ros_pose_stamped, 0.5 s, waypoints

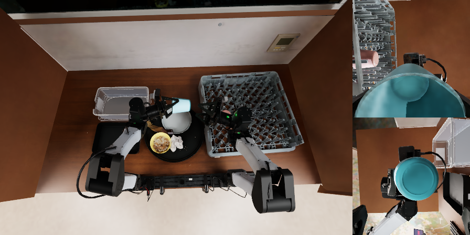R 311 -87 248, 39 92 -2, -5 0 -100, 94. L 349 22 248, 29 -96 -4, -1 -5 100, 74. Camera 35 25 895, 36 0 -93, -4 -100 -1
right_pose: {position: {x: 0.3115, y: -0.0865, z: 0.2484}, orientation: {x: -0.697, y: 0.156, z: -0.123, w: 0.689}}
right_gripper: {position: 0.0942}
left_pose: {position: {x: 0.3491, y: 0.0219, z: 0.2477}, orientation: {x: 0.715, y: 0.097, z: 0.111, w: 0.684}}
left_gripper: {position: 0.0743}

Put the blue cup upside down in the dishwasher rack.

right_pose: {position: {x: 0.3166, y: -0.0787, z: 0.2558}, orientation: {x: -0.691, y: 0.160, z: -0.147, w: 0.689}}
right_gripper: {position: 0.0954}
left_pose: {position: {x: 0.3457, y: 0.0276, z: 0.2515}, orientation: {x: 0.699, y: 0.134, z: 0.115, w: 0.693}}
left_gripper: {position: 0.0341}
